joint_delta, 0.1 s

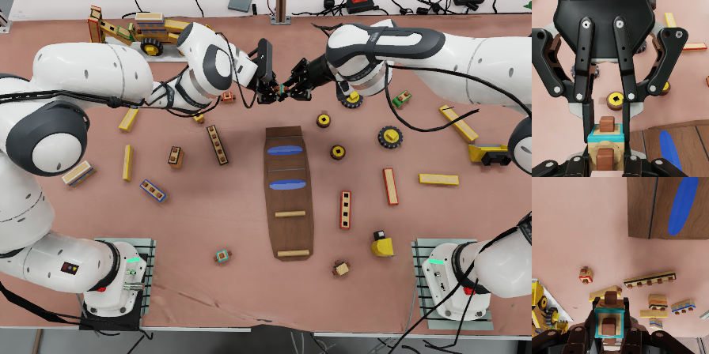R joints 19 25 21 -110 61 149 76, 515 -10 205, 1 73 -69, -100 1 0, 31. L joints -15 29 -26 -108 -50 153 95, 515 8 183, 0 -67 -74, -100 1 -1, 32. Camera -49 27 1057, 31 3 -95, 0 -100 -3

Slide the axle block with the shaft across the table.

R501502499501500498499469 L501498502499499497501512
